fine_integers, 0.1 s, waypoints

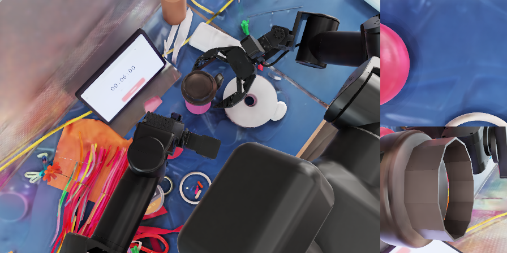R 301 -214 102, 33 88 -34, 94 -35 0, 103. L 283 -67 27, -1 1 -100, -34 94 1, 97. Camera 146 16 1214, 10 -13 -99, -78 -62 0
30081,-21375,10192,-17577,-12239,-12413,10300,28315,-6748,2736,5432,-30894,-121,9731

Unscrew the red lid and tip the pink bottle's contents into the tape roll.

29159,-23598,10992,-17604,-12339,-12315,10300,28786,-6790,5647,5607,-30916,8,9674
